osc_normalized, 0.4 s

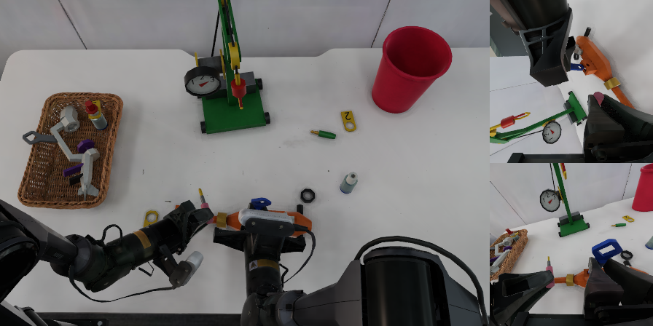R 227 -39 136, 89 4 -46, -7 -97 -23, 17. L 221 64 117, 51 -70 -50, -29 41 -87, 14. Camera -8 -24 853, 43 1 -90, -1 -100 -2

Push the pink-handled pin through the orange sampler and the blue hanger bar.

[0.010, -0.008, -0.005, -0.001, 0.001, -0.005, 1.00, 0.000, 0.000, 0.000, 0.000, 0.000, 0.000, 1.00]
